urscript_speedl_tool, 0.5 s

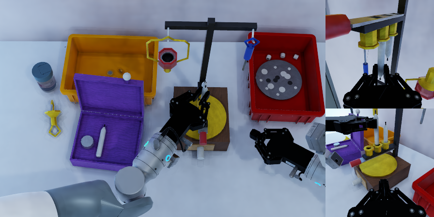R 207 937 399, -80 18 58, 59 0 81, 0. L 89 864 464, 58 1 81, -81 0 58, 11. Camera 1056, 0 90 44, 100 0 0

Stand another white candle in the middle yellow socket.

speedl(in_tool([0.000, 0.000, 0.000, 0.00, 0.00, 0.00]), a=5) # right
rq_move(255) # right
speedl(in_tool([0.021, -0.002, 0.000, 0.00, 0.00, 0.00]), a=5) # left
rq_move(255) # left
